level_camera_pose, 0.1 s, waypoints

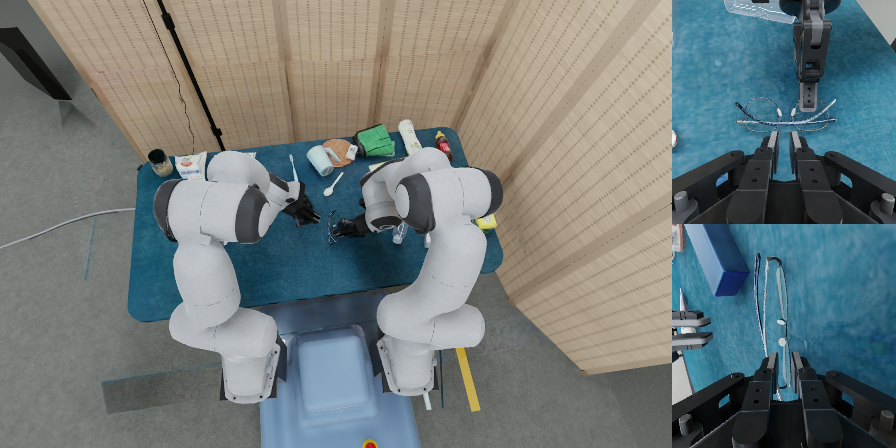R 21 1194 594, -74 67 3, 67 74 -6, 14. L -66 1146 631, 67 74 -5, -6 -1 -100, 12. Camera 1231, 1 88 47, 100 -1 0
R505798398426567503567574494014 L484786408567574495494499400012

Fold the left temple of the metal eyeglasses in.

R505799399426567503567574495013 L477779408567574496494499400027
